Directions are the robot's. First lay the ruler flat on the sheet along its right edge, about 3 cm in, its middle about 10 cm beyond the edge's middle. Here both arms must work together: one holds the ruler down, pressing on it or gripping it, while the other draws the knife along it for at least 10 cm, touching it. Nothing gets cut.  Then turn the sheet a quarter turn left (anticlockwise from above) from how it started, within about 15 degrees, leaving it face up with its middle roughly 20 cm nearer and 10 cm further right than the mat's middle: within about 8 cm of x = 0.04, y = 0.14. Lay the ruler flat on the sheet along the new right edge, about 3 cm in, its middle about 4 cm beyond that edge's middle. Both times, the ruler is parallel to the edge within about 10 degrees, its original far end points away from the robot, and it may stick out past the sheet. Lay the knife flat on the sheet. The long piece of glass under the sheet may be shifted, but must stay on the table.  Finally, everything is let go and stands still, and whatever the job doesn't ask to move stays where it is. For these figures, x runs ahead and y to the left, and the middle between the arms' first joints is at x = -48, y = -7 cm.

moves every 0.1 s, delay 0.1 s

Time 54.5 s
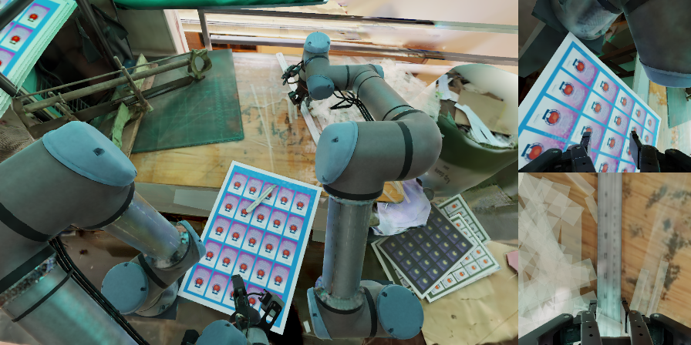C568 R548740416500600500405500470030 L488711249481571568492430571049

L463515444535534491500
L463516445535535490500
L465520450535535490500
L468523455535535490500
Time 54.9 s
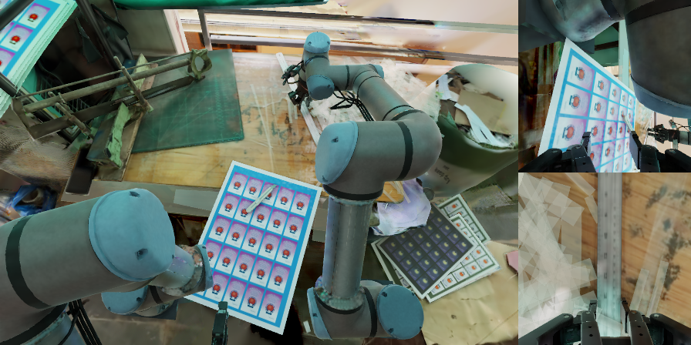C568 R548740416500600500405500470030 L480715234507548587505412548049

L474530465531527491500
L479535473527519491500
L487543485523511492500
L493549493519506492500
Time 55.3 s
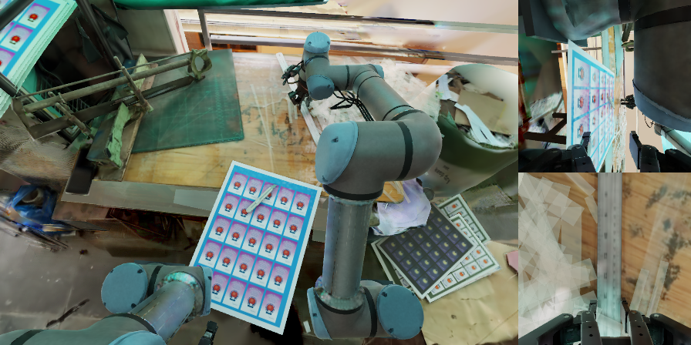C568 R548740416500600500405500470030 L473721225531522593507402521049

L497550500516503493500
L500549504514502494500
L501541505511501495500
L501532505509501497500
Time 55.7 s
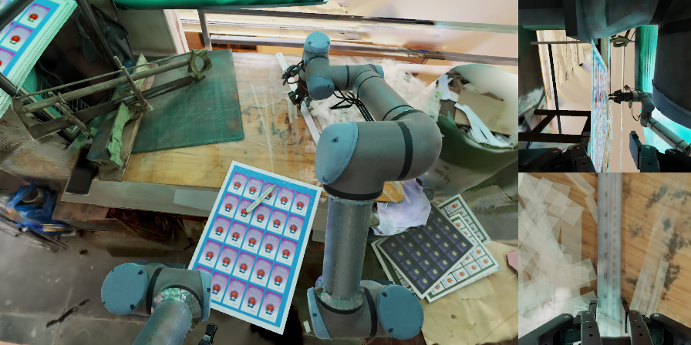C568 R548740416500600500405500470030 L472733224535507594502400506049

L501521504506500498500
L501513503503500499500
L501507501
L501504501
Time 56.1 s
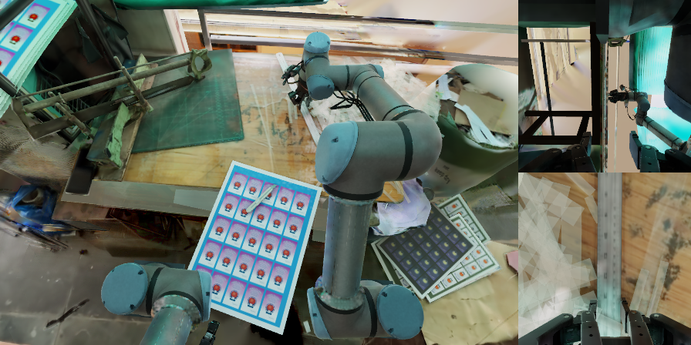C568 R548740416500600500405500470030 L472739225535500594500400500049

L501502500
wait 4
L498500503500501500500
L496500505500502500500
L493499512500504500500
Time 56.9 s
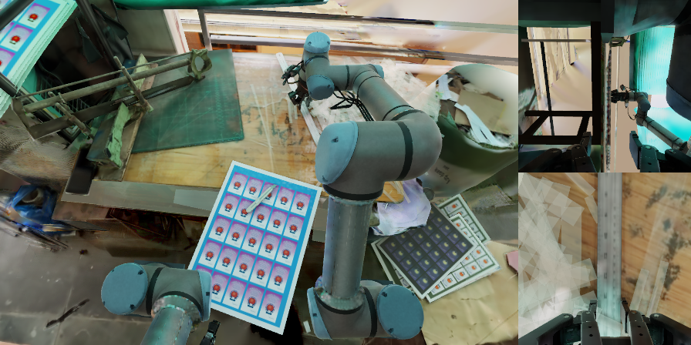C568 R548740416500600500405500470030 L472740225535500594500400500049

L489499518500506500500
L487499523500508500500
L485499526500509500500
L484499528500509500500
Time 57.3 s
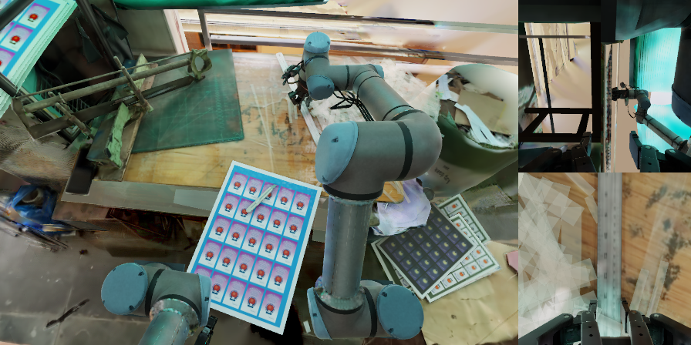C568 R548740416500600500405500470030 L470740228539500592500400500049

L484499528500510500500
L484499529500510500500
L484499529500510500500
L484499528500510500500
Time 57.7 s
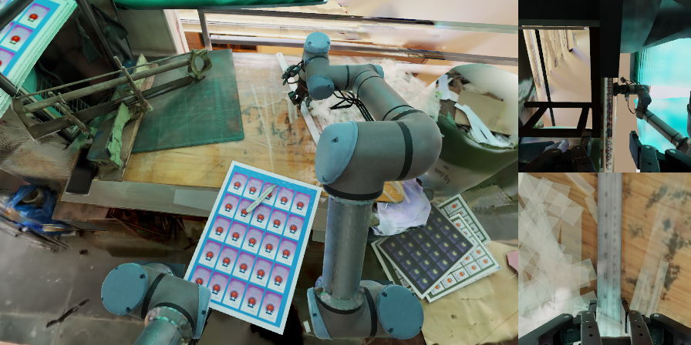C568 R548740416500600500405500470030 L466740235547500588500400500049

L485499527500509500500
L488499523500507500496
L490498519500506500500
L494499513500504500500
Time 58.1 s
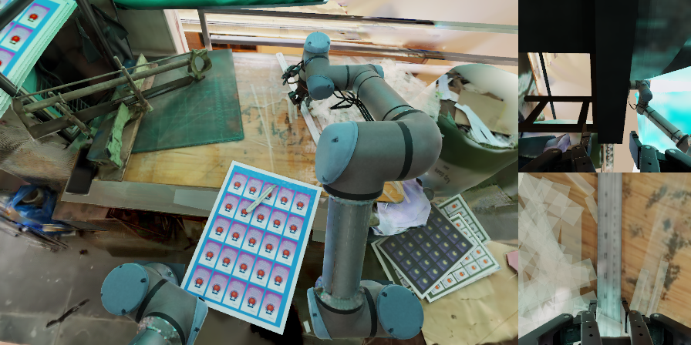C568 R548740416500600500405500470030 L462740241553500585500400500049

L496499508
L498499504500501500460
L499499502500501500460
L500499501500500500460
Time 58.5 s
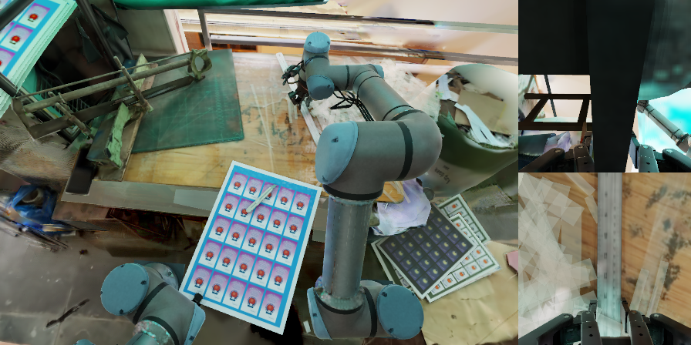C568 R548740416500600500405500470030 L461740243555500583500400500045

L500499501500500500460
L500499501500500500465
L500499500500500500480
L500500500500500500494
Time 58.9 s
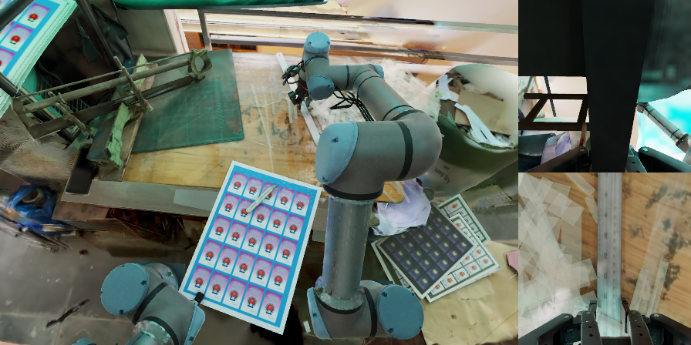C568 R548740416500600500405500470030 L461739244555500583500400500005

L500500500500500500495
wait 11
L500499500
L500498500
L500496500501500499496
L500494500
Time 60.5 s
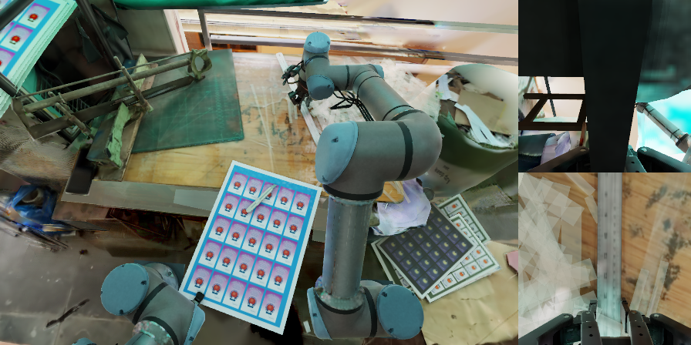C568 R548740416500600500405500470030 L461739244555500583500400500003

L500493499
L500492499
L499493499501500499496
L500493499
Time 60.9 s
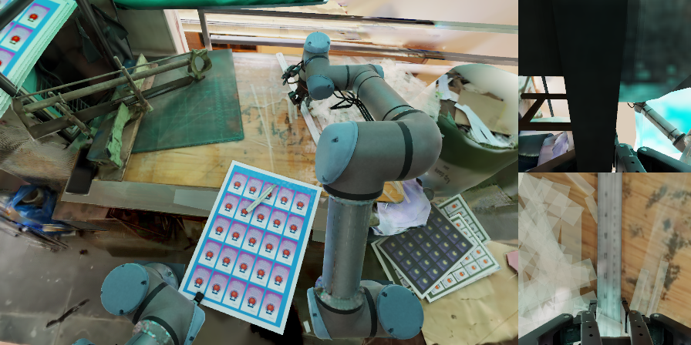C568 R548740416500600500405500470030 L461738244555499583499400499003

L500495500
L500497500
hold
hold
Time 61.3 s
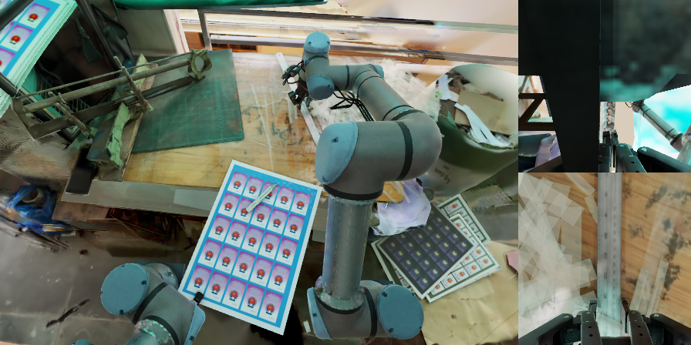C568 R548740416500600500405500470030 L461736244555498583498400498003

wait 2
L500500501500499500496
L501499502500498500496
L504499506501494500496
L507499509501491500496
L511498514501487500496
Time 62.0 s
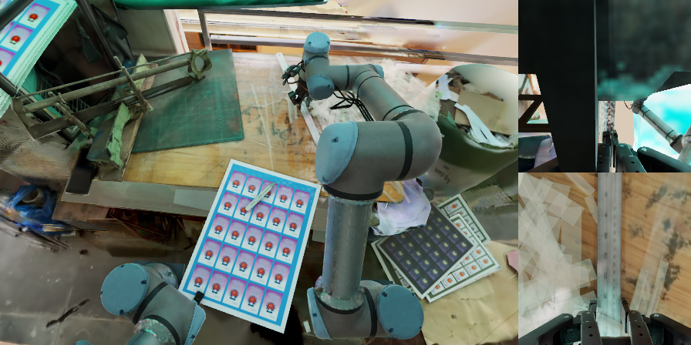C568 R548740416500600500405500470030 L461736244554498584498400498003

L514498518502483500496
L517498522502480499496
L518498524502478499496
L519498526501477499496
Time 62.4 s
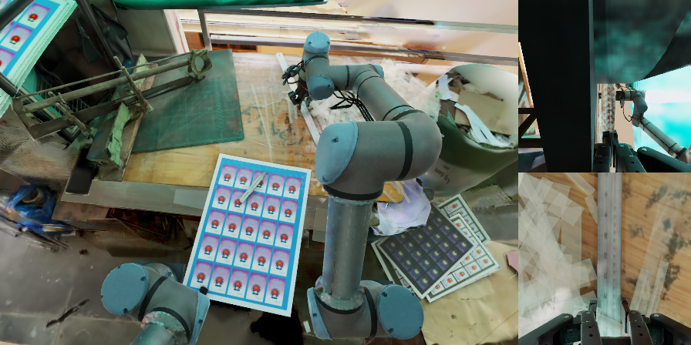C568 R548740416500600500405500470030 L464735248542496591498400497003

L520499527501476500496
L520499527501475500496
L520500527500475500496
L520500527500475500496
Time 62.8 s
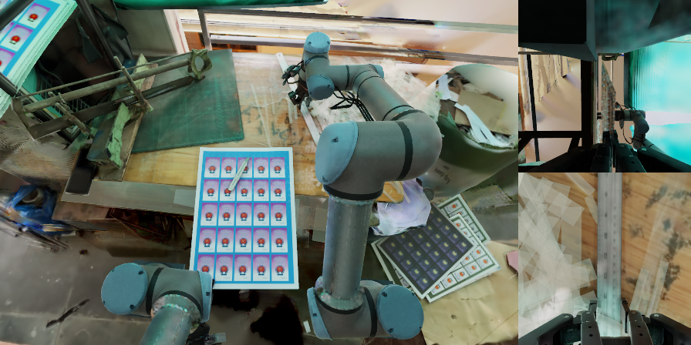C568 R548740416500600500405500470030 L469735255521495598499400495003

L520500527500475500496
L521500527500475500496
L521500527500475500496
L521500527500475500496
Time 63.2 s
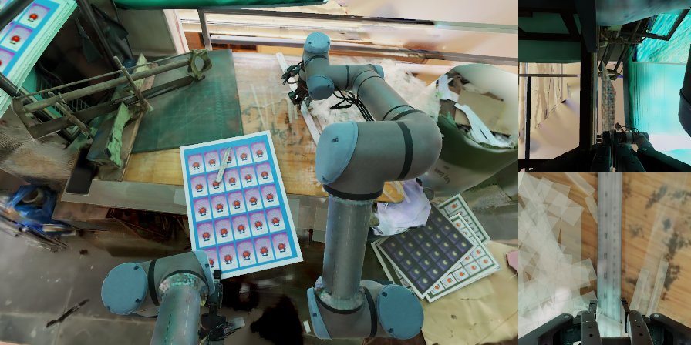C568 R548740416500600500405500470030 L474735262500495600500400495003

L521500527500475500496
L521501527500475500496
L521501527500475500496
L521501527500475500496
